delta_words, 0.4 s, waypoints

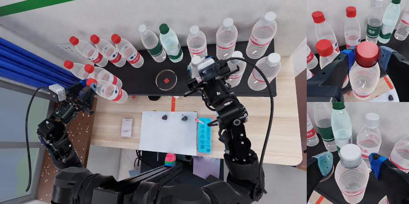R -33 517 244, -37 26 89, 92 -1 38, 50. L -390 472 205, 48 26 84, 87 -1 -50, 31. Camera 897, -32 92 23, 95 33 0

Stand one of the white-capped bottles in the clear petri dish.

R left 2 up 3 away 4 tipaway 1 tipleft 1 close 50 L left 123 down 3 near 11 tipnear 1 ccw 20 tipleft 1 close 31
